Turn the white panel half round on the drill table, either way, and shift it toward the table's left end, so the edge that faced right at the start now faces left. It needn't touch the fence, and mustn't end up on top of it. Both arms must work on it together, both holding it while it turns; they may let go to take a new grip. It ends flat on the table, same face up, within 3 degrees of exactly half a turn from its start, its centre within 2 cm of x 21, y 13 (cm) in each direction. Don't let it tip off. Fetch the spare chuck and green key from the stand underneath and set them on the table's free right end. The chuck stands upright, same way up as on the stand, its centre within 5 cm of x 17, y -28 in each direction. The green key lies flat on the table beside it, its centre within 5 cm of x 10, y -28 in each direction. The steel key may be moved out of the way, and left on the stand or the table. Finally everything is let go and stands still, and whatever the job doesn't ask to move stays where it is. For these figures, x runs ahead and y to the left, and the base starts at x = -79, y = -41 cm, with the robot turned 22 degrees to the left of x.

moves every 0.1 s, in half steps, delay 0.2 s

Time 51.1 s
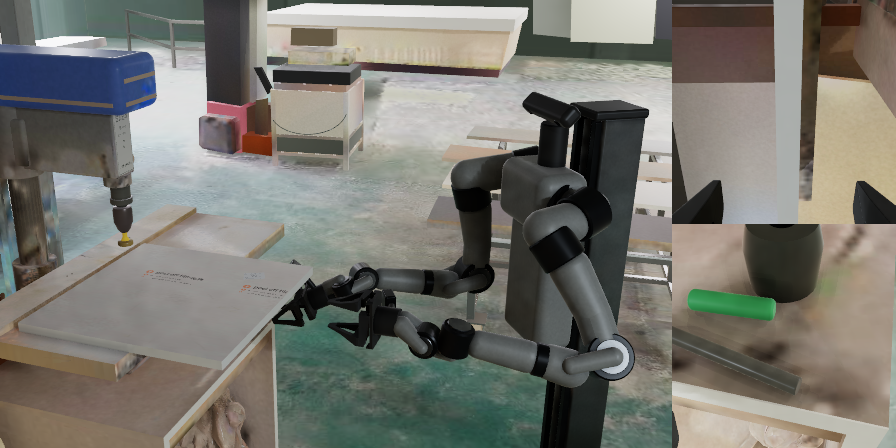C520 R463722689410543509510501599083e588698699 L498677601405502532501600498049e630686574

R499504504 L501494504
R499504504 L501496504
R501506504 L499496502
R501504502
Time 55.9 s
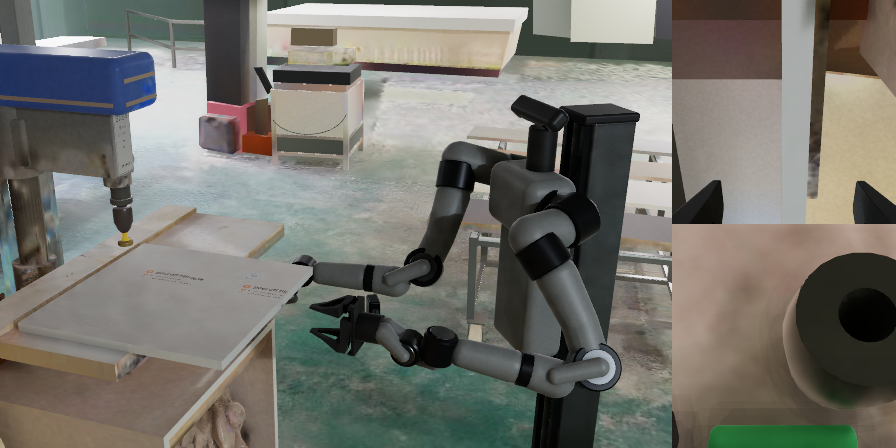C520 R439728683432570520528500596083e551677660 L489676593406501534501600499049e620686564

R499502506497502487500
R496498507496502491500e476468498
R496500507496502491500e476468498
R496498499
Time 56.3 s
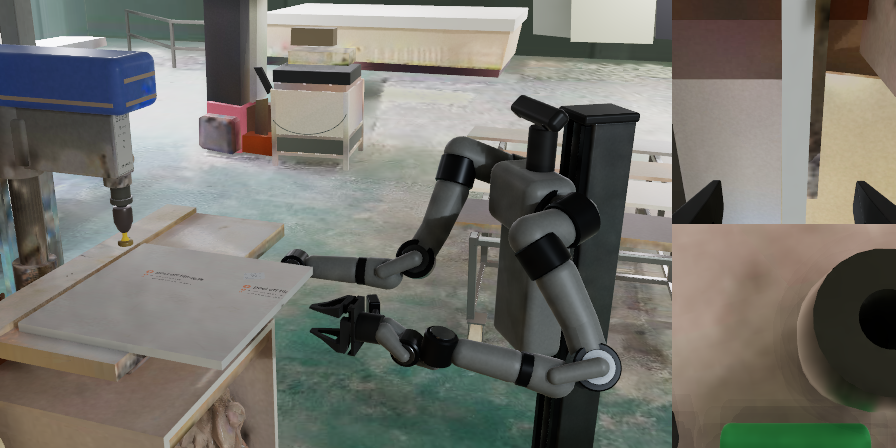C520 R439729683438577518528500596083e547673661 L489676593406501534501600499049e620686564

R496496493
R498496501
hold
hold
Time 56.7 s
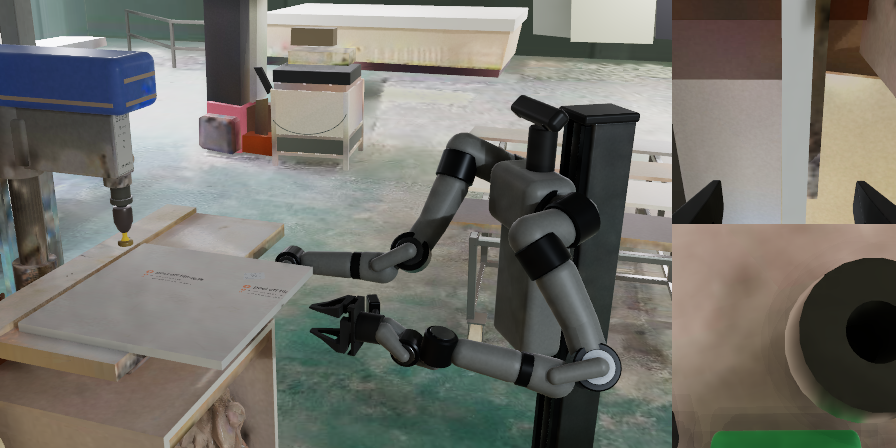C520 R438729684441579518529500596083e544669661 L489676593406501534501600499049e620686564

R500500500500500500460
R500500502500500500460
R500500502500500500460
R500500502500500500460
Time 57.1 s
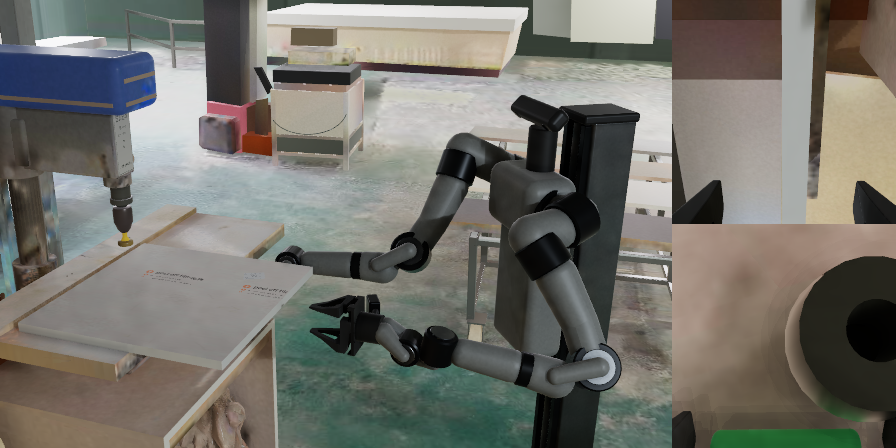C520 R438729684441579518529500596062e544669661 L489676593406501534501600499049e620686564

R500500500500500500460
R500500500500500500460
hold
hold
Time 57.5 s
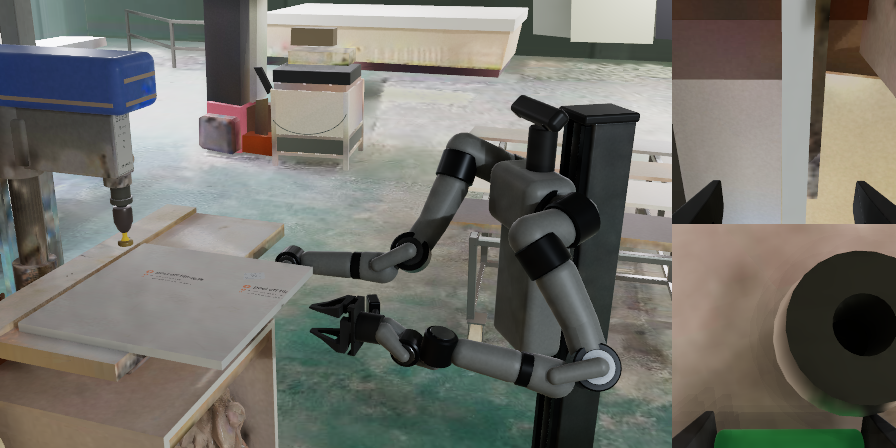C520 R438729684441579518529500596054e544669661 L489676593406501534501600499049e620686564

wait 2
R505498503
R508494508
R511494513
R515500514
R516502517
R514500518
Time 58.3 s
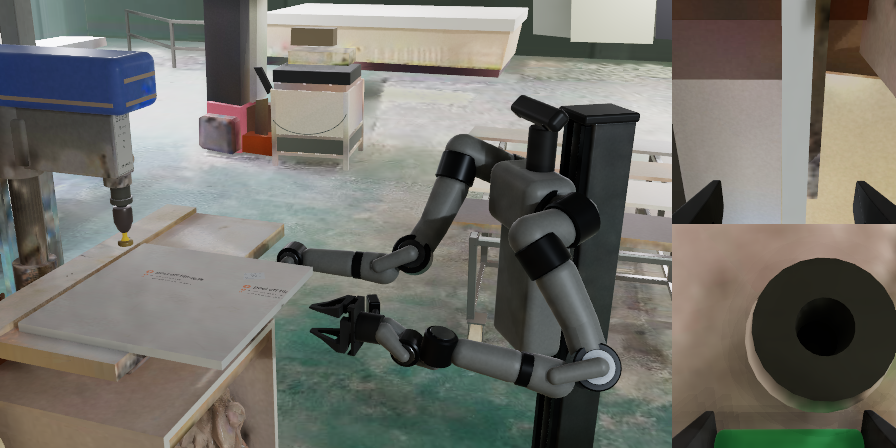C520 R440727687441579518529500596054e546671661 L489676593406501534501600499049e620686564

R513498522
R512500524
R514502526501500502490
R516502527
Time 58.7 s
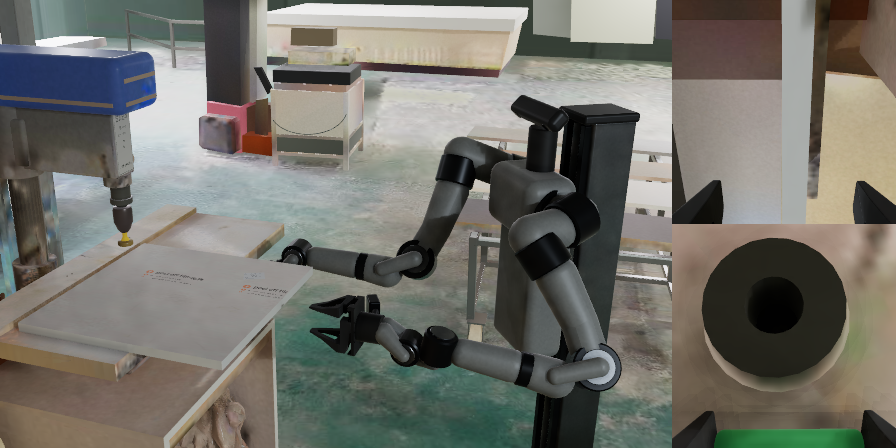C520 R442727690441579517529501596054e548674661 L489676593406501534501600499049e620686564

R516504525
R516502525
R516500525503500503490
R516500525
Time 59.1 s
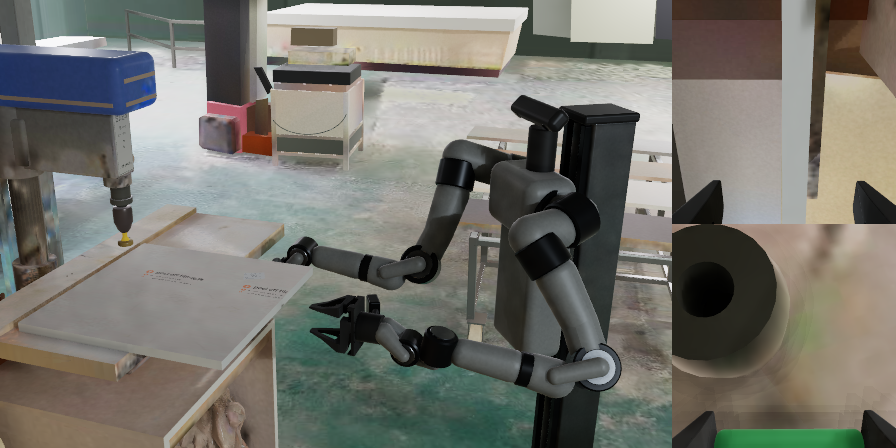C520 R445728694440579517529502596054e551677662 L489676593406501534501600499049e620686564

R519504523503500503490
R521504522503500503490
R522504520503500505490
R524506521503500505490
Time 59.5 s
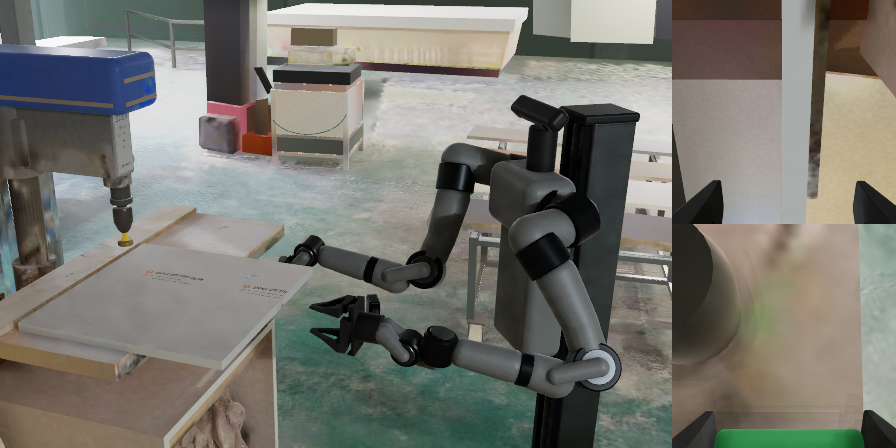C520 R448727699439577517529502596054e554681663 L489676593406501534501600499049e620686564

R524504519505500505490
R525504517505498505490
R524502512504498507490
R523500514504496507490
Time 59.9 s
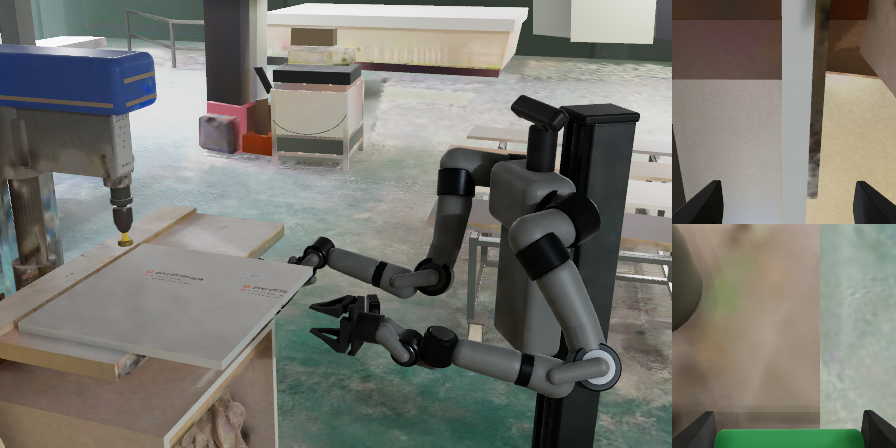C520 R452728702436575518529502596054e559685663 L489676593406501534501600499049e620686564

R520498509504494507490
R518494509504494507490
R519490507504490509490
R521488505506486510490
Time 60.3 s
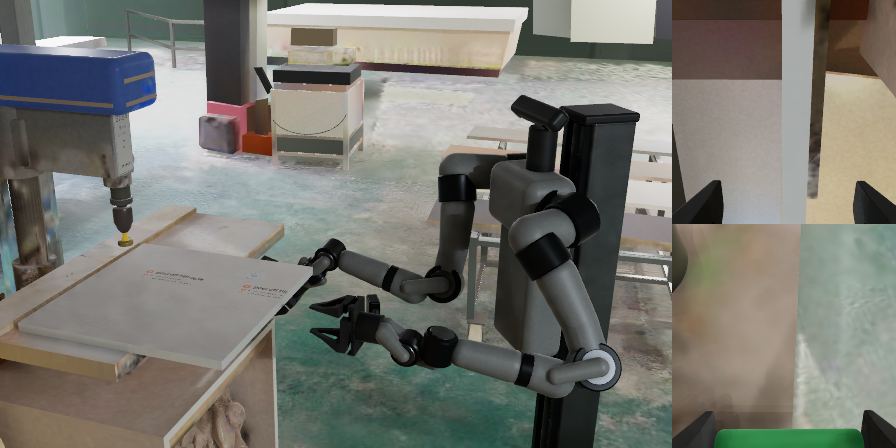C520 R457728703432572517526502596054e565690665 L489676593406501534501600499049e620686564

R524480502505480512490
R526474496504472516490
R529458493503462519490
R532450488503454519490
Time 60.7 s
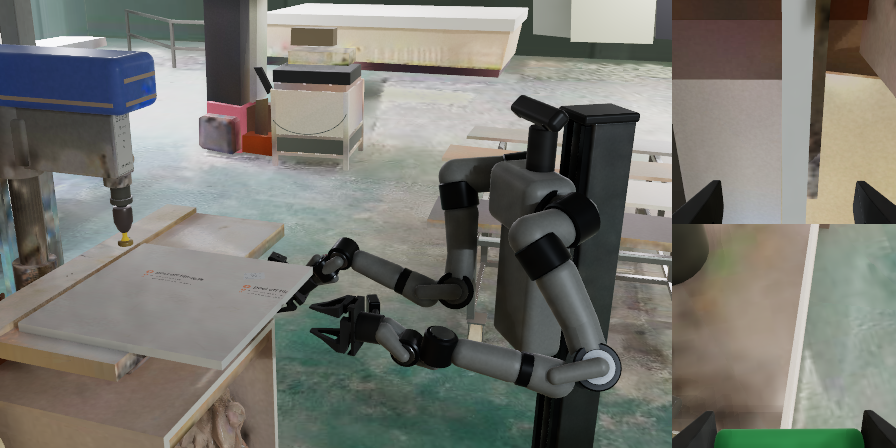C520 R461723703424564508512502599054e575696671 L489676593406501534501600499049e620686564

R533428500502446517490
R532412512501444513490
R527398540505452505490
R517392537504456499490
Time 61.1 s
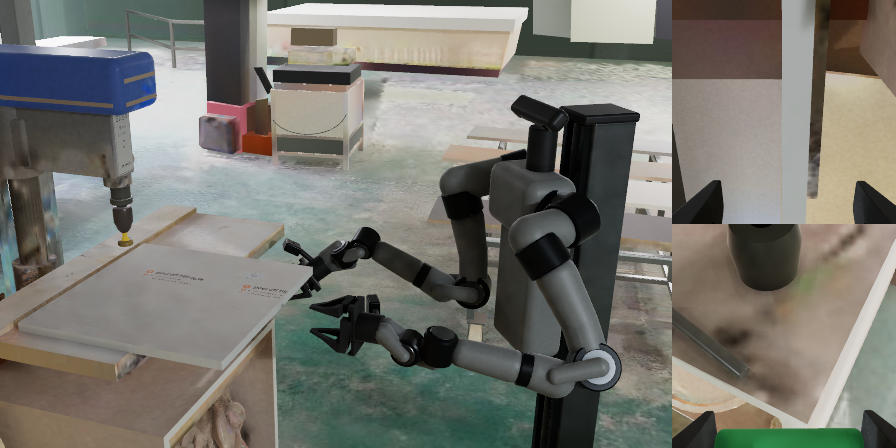C520 R466712701419556482480503598054e584700684 L489676593406501534501600499049e620686564

R508390541506468500490
R501390535506476500490
R501402527504484499490
R499406529504488499490
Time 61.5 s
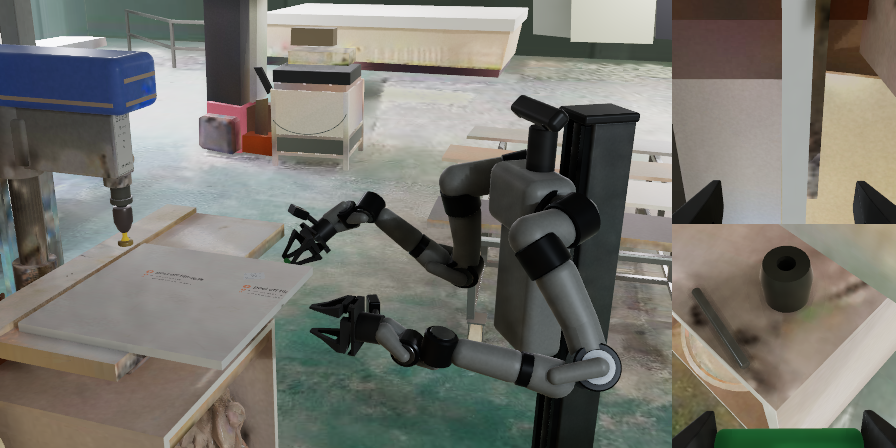C520 R470693710427557462455502589054e581695705 L489676593406501534501600499049e620686564

R481412532506490493490
R465414541509492488490
R431440544515494481490
R405470542519494476490e411370566
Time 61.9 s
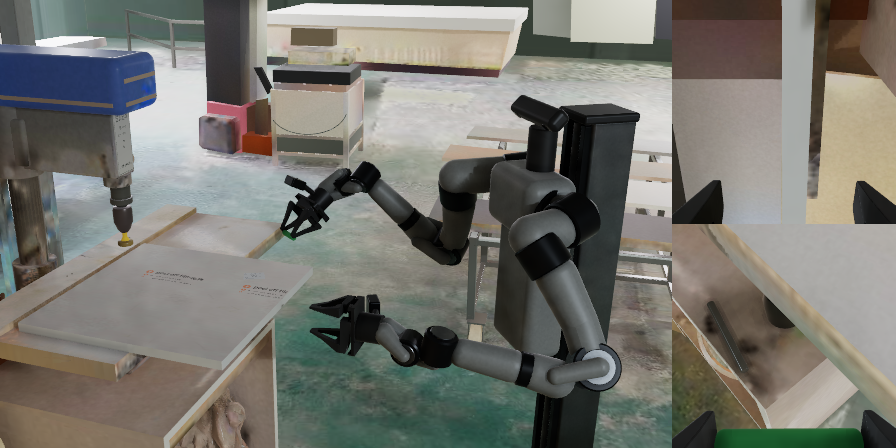C520 R469676716433561458448502586054e572684719 L489676593406501534501600499049e620686564

R410504537518498478490e424390538
R422506540518502486490
R449514522513500491490
R469520517507502496490
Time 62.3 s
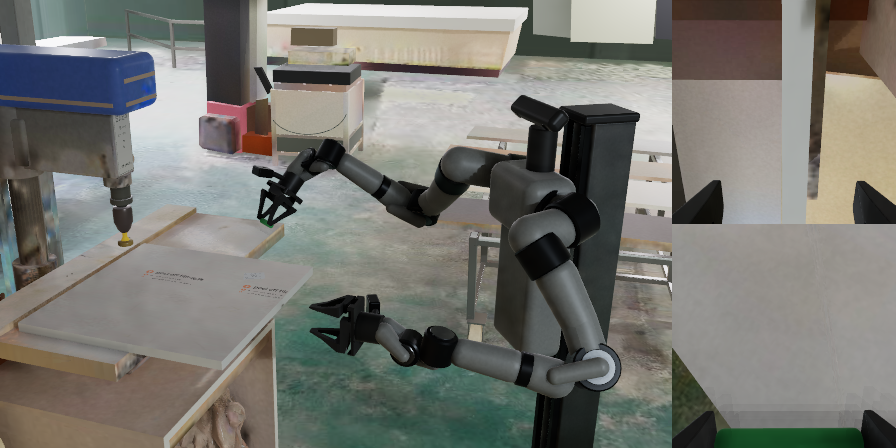C520 R453673723446575463446503584054e558664729 L489676593406501534501600499049e620686564

R482516512
R490522506
R494516499
R498510501
